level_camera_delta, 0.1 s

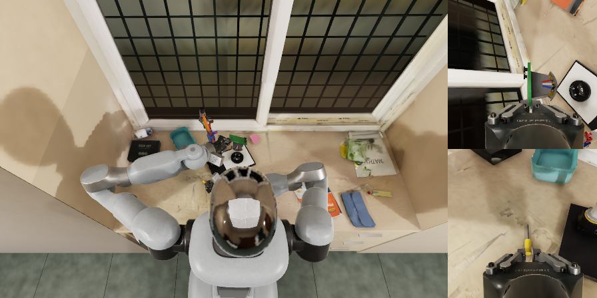R -123 1293 540, -46 76 46, 70 0 71, 11. L 18 1019 644, 51 59 63, -26 80 -54, 6. Camera 1309, -2 86 50, 100 2 0

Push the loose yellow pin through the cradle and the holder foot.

R501474500500500500489 L500500500500500500494
